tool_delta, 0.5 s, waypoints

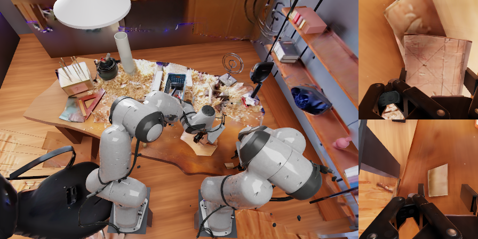R 360 1135 385, -41 91 -3, -6 0 100, 58. L 171 1147 563, 2 100 6, -64 5 -76, 82. Camera 1188, 2 86 52, 100 -3 0

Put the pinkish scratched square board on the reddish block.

R499501500500500500501 L502500500501501500506
